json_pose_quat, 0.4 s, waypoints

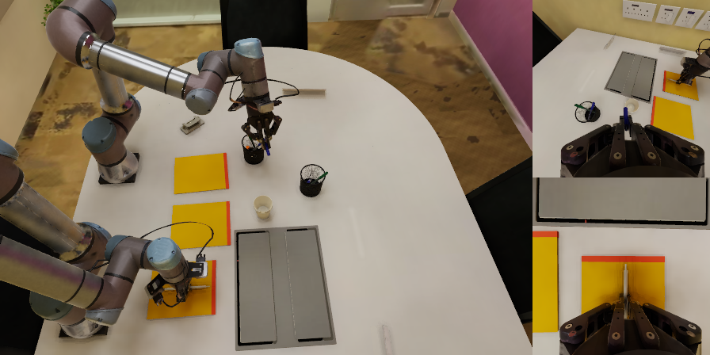R 309 -223 20, 0 0 -100, 1 -100 0, 7. L 585 143 283, 13 -41 -90, -95 -31 0, 10. Camera 547 -559 1142, 3 56 -83, 100 -6 0
{"right": {"position": [0.309, -0.223, 0.020], "rotation": [0.000, 1.000, 0.004, 0.001], "gripper": 0.007}, "left": {"position": [0.585, 0.143, 0.283], "rotation": [0.132, 0.790, -0.572, 0.179], "gripper": 0.010}}

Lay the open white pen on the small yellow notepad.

{"right": {"position": [0.307, -0.221, 0.019], "rotation": [0.000, 1.000, 0.005, -0.001], "gripper": 0.000}, "left": {"position": [0.578, 0.068, 0.156], "rotation": [0.035, 0.812, -0.581, 0.028], "gripper": 0.000}}
